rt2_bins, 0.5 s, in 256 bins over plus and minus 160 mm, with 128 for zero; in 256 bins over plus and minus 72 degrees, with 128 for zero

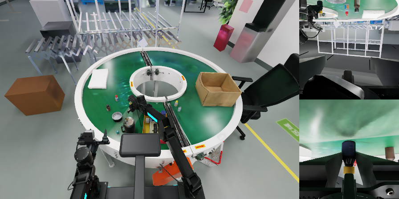R 602 116 40, 56 61 -56, -73 68 0, 24. L 266 268 199, 100 1 -6, -1 100 -1, 82. Camera -124 -8 870, 69 -3 -72, -1 -100 3

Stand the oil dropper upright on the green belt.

0 128 129 122 128 128 128 108 128 128 128 128 128 128 1
